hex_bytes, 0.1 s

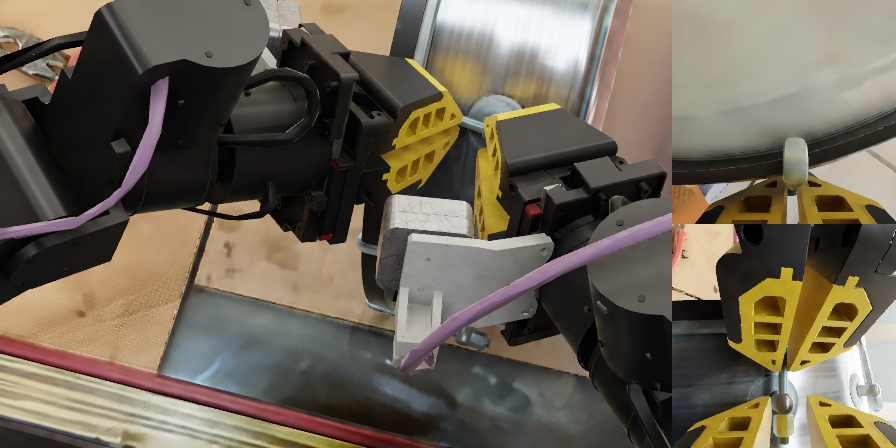R 71 694 311, -39 35 85, 11 -90 42, 19. L 38 699 329, 85 44 30, 20 -79 58, 5. Camera 1035, -2 93 36, 100 2 0

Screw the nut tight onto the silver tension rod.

80080080080880E800D1B800800800800800800FFF
